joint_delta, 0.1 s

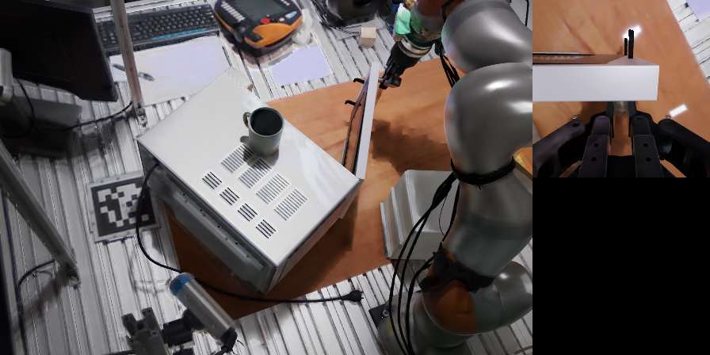R joints -8 34 -13 -73 16 72 -81, 610 -141 222, 8 11 -99, 84 -54 1, 15. Camera -66 575 1330, 40 -24 -88, -35 -93 9

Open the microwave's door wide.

R492489494482506497508485
